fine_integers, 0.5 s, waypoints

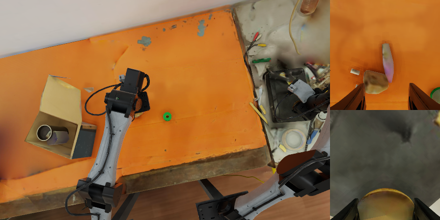R 311 -605 61, 5 -7 -100, 49 -87 8, 53. L 463 0 77, 13 -5 -99, -3 -100 5, 44. Camera 307 -84 890, 13 -1 -99, -23 -97 -2
31055,-60463,6108,29618,7756,428,5285,46345,-41,7739,30862,-405,1949,4411

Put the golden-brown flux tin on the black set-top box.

31077,-60275,6026,29647,7819,483,1176,46345,-41,7739,30862,-405,1950,4464
